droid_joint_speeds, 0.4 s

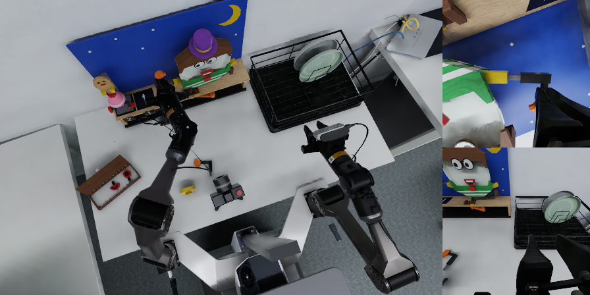R joints 2 29 -32 -4 34 4, 218 -292 267, 88 0 -47, 1 -100 2, 35. L joints -35 108 -81 -80 -43 -91, 518 125 274, 97 16 -18, -8 92 38, 10. Camera 23 72 1080, 26 -8 -96, -32 -95 0

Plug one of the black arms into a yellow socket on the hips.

[0.00, 0.00, 0.00, 0.00, 0.00, 0.00, 0.65, -0.02, 0.03, -0.02, -0.02, 0.00, 0.02, 1.00]
